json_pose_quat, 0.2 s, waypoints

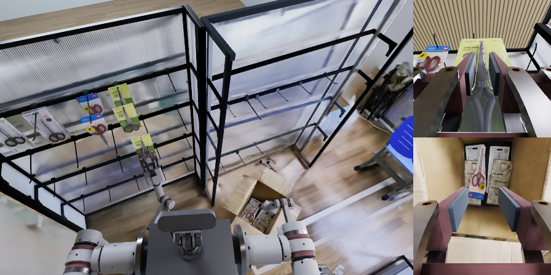R 323 -449 461, 18 -1 -98, -60 -79 -10, 38. L 445 212 1079, 40 12 91, 35 -94 -3, 17. Camera -124 -36 1995, 57 -4 -82, -5 -100 1
{"right": {"position": [0.323, -0.449, 0.461], "rotation": [0.024, -0.942, 0.323, -0.090], "gripper": 0.038}, "left": {"position": [0.445, 0.212, 1.079], "rotation": [0.177, -0.212, -0.023, -0.961], "gripper": 0.017}}

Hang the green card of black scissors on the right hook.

{"right": {"position": [0.324, -0.449, 0.461], "rotation": [0.023, -0.941, 0.324, -0.090], "gripper": 0.040}, "left": {"position": [0.464, 0.234, 1.133], "rotation": [0.173, -0.211, -0.043, -0.961], "gripper": 0.000}}
